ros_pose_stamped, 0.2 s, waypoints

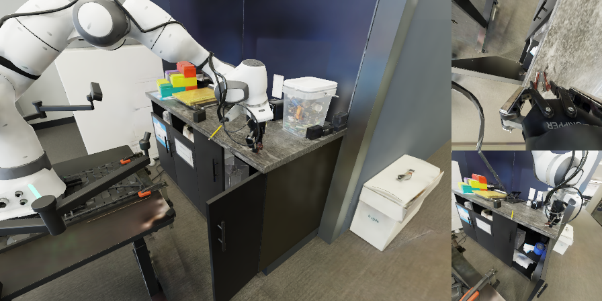R 747 -172 54, 18 9 -98, 87 45 20, 47. Camera 204 -797 497, 46 74 -49, 84 -54 -2
pose: {position: {x: 0.7469, y: -0.1722, z: 0.0538}, orientation: {x: 0.518, y: 0.849, z: 0.087, w: 0.055}}
gripper: {position: 0.0465}

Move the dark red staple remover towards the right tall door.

pose: {position: {x: 0.7516, y: -0.1904, z: 0.0385}, orientation: {x: 0.517, y: 0.849, z: 0.088, w: 0.055}}
gripper: {position: 0.0067}
